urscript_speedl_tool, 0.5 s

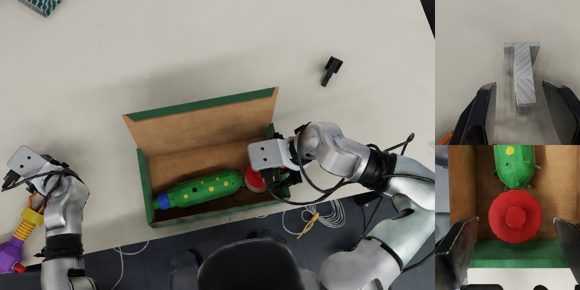R 94 842 190, -47 87 -10, -17 2 98, 66. L -384 892 208, -66 60 45, 57 1 82, 39. Camera 933, 0 96 27, 100 0 0

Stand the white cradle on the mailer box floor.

speedl(in_tool([-0.061, 0.098, -0.110, -0.81, 0.15, 0.89]), a=5) # right
rq_move(127) # right
speedl(in_tool([0.000, 0.001, 0.002, 0.00, -0.01, 0.00]), a=5) # left
rq_move(255) # left
